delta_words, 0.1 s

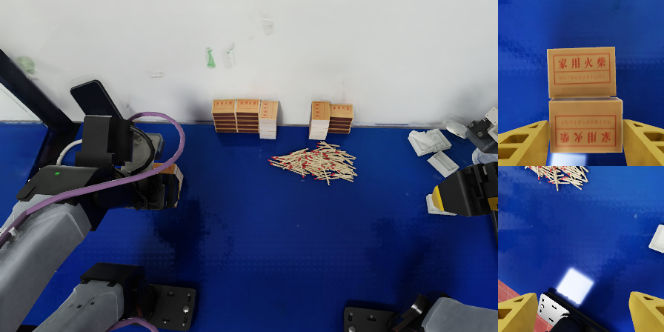R 277 462 173, -47 86 17, 88 45 18, 64. L -218 549 241, 5 91 40, 99 -1 -10, 49. Camera 619, -6 89 46, 100 7 0

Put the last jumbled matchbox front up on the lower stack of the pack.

R right 0 open 1 L left 2 down 3 tipnear 1 ccw 1 close 7
